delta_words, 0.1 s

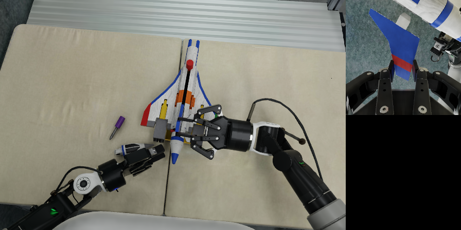R 21 745 290, -99 0 16, -14 50 -85, 34. L -33 839 253, 89 0 45, -1 100 2, 50. Camera 962, 0 92 40, 100 0 0

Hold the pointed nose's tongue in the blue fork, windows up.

R tipaway 0 close 34 L left 13 up 5 tipaway 2 cw 5 tipleft 6 open 1
